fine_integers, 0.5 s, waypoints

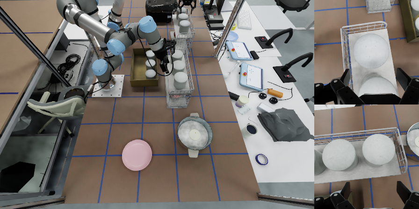R 498 -484 337, 37 -3 -93, -8 -100 0, 87. L 684 156 331, -3 -38 -92, -100 8 0, 87. Camera 427 -1134 1008, 0 49 -87, 100 -1 -1
49802,-48386,33663,30639,-1249,5958,8714,68371,15553,33118,19199,-20781,3758,8714

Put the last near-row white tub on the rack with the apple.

49796,-48368,33656,30641,-1250,5956,8757,68383,15720,33741,19199,-20805,3786,8760
